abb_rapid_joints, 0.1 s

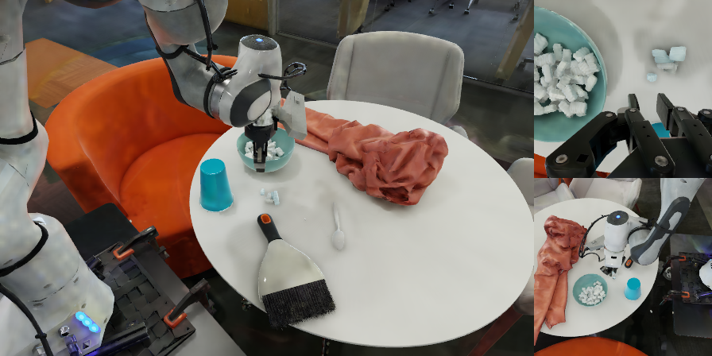R joints -37 21 36 -139 -16 160 -124, 516 38 97, 11 11 -99, -70 -69 -15, 26. Camera 28 -496 701, 51 54 -67, 72 -69 -1
MoveAbsJ [-37.4,21.0,36.3,-138.9,-16.4,160.5,-124.4], vmax, fine, tool0;
g_MoveTo 25.5;

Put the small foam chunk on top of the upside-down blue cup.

MoveAbsJ [-38.3,19.8,35.7,-142.2,-16.4,163.5,-124.7], vmax, fine, tool0;
g_MoveTo 26.1;
